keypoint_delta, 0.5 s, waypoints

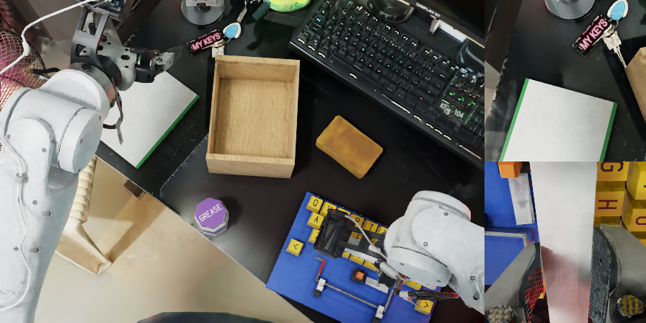R 234 984 99, 0 100 -1, 41 1 91, 24. L -152 807 409, 29 55 78, 94 0 -35, 120. Camera 1079, 0 97 26, 100 0 0

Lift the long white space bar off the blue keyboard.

R550523564505500510496499490
